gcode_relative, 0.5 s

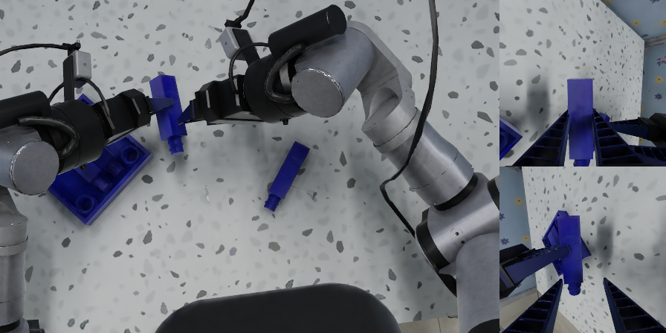R 398 33 140, 11 67 -73, 4 -74 -67, 56. L 434 84 126, 40 -62 -68, 7 -72 69, 29. Camera 167 -18 1012, 17 -2 -99, -14 -99 0

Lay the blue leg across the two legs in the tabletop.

T1 G91 G1 X-52.0 Y-63.6 Z-29.6 A-21.4 B3.2 C-18.4 S58.3
T2 G91 G1 X-18.9 Y50.7 Z-6.4 A17.0 B1.3 C-20.9 S15.5
